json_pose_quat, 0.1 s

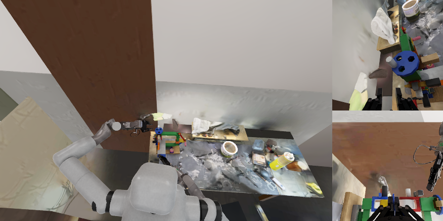R 361 27 123, 64 76 -1, 0 1 100, 2. L 520 106 273, 32 -85 -42, -87 -9 -48, 24. Camera -102 -39 1193, 65 4 -76, 8 -100 2
{"right": {"position": [0.361, 0.027, 0.123], "rotation": [0.242, 0.242, 0.668, 0.660], "gripper": 0.002}, "left": {"position": [0.520, 0.106, 0.273], "rotation": [0.172, 0.534, -0.651, 0.512], "gripper": 0.024}}

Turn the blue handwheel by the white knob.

{"right": {"gripper": 0.000}, "left": {"position": [0.517, 0.095, 0.296], "rotation": [0.206, 0.578, -0.635, 0.469], "gripper": 0.025}}
